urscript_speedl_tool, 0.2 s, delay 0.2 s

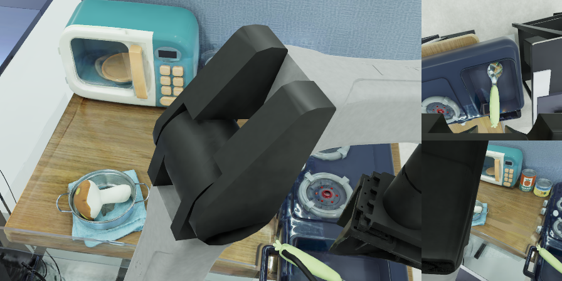R 158 540 353, -16 99 3, -37 -3 -93, 40. Camera 658, 0 73 69, 100 0 0

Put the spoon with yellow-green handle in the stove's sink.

speedl(in_tool([-0.001, 0.000, -0.003, 0.01, 0.01, 0.00]), a=5)
rq_move(118)
